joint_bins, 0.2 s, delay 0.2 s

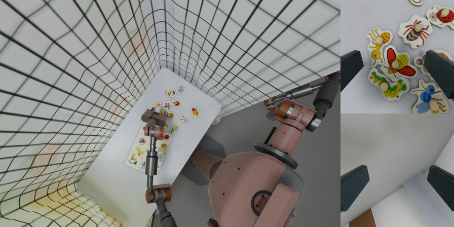R joints 69 -20 -132 -115 46 90 65, -173 -598 -67, -58 -34 -74, -15 -85 51, 78. L joints -133 -107 150 -59 -36 66 14, 554 -104 46, 15 -48 -86, -95 -30 1, 78. Camera 398 -6 1213, 7 -11 -99, -83 -57 0

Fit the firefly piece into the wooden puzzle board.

128 128 128 128 128 128 128 254 128 128 128 128 128 128 128 255
